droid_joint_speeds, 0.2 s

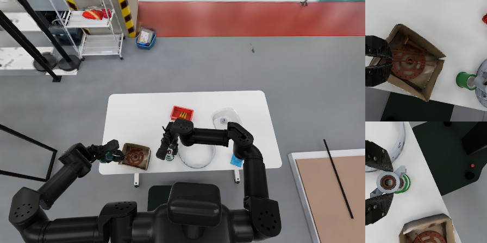R joints -82 -10 99 -88 0 11 75, 360 99 110, -17 8 -98, 39 92 1, 42. L joints -33 94 -57 -112 35 17 -45, 341 380 101, 13 -40 -91, -94 -33 1, 8. Camera 69 41 1227, 41 -2 -91, -2 -100 2

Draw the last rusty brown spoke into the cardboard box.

[0.07, 0.04, 0.05, 0.08, 0.04, -0.02, -0.07, 1.00, 0.07, -0.12, -0.07, 0.09, -0.06, -0.03, 0.15, 1.00]
